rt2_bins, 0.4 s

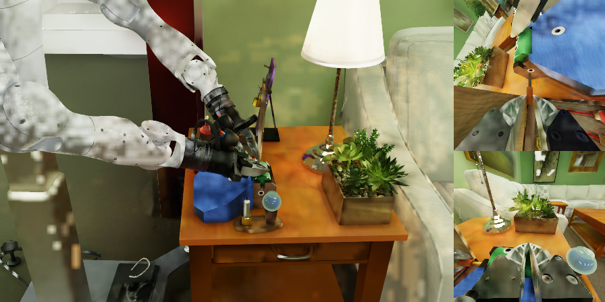R 593 -27 95, 93 18 -33, 18 -98 -2, 7. L 571 117 58, 54 -54 -65, -79 -7 -60, 11. Camera 527 -976 681, -2 87 -49, 100 3 0

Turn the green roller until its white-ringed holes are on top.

0 126 128 129 128 128 128 239 128 128 128 128 128 128 255
